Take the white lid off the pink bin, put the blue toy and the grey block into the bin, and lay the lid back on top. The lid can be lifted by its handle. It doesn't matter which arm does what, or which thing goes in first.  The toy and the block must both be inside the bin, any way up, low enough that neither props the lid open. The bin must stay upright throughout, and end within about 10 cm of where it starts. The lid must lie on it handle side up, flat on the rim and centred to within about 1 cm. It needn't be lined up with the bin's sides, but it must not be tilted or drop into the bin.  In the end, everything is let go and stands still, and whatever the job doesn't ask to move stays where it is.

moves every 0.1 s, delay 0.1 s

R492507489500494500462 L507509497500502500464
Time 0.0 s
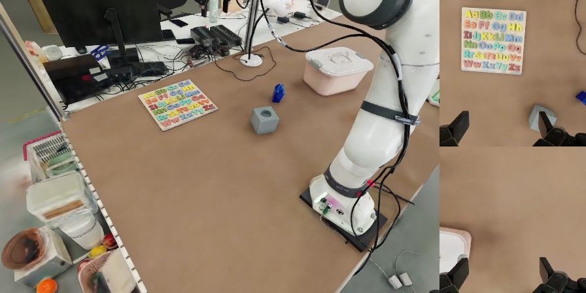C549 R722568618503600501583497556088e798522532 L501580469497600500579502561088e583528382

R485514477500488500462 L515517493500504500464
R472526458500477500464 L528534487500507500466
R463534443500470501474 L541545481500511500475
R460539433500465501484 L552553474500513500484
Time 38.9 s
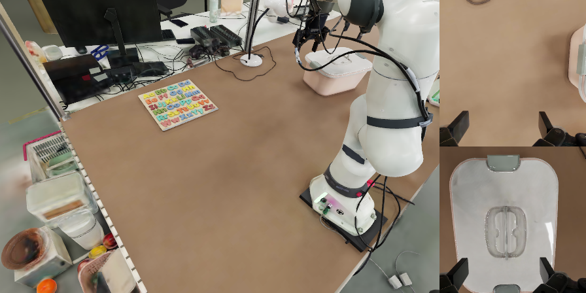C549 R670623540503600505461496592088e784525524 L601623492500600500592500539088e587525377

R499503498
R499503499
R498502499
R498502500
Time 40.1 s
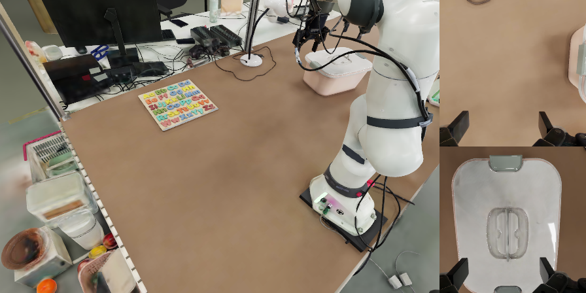C549 R670624539503600503460499592088e783525524 L601623492500600500592500539088e587525377

hold
hold
hold
hold
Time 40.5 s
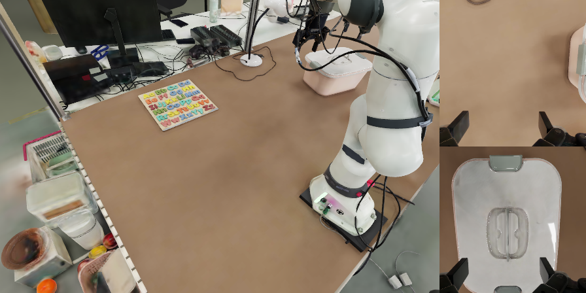C549 R670624539503600503460499592088e783525524 L601623492500600500592500539088e587525377

hold
hold
hold
hold
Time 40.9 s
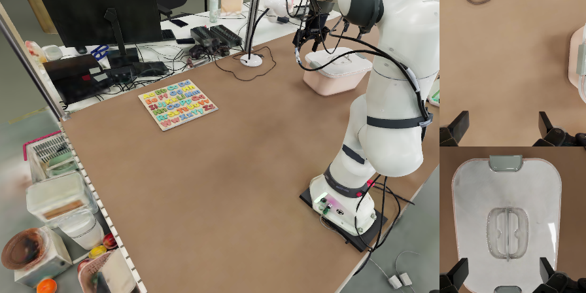C549 R670624539503600503460499592088e783525524 L601623492500600500592500539088e587525377

done
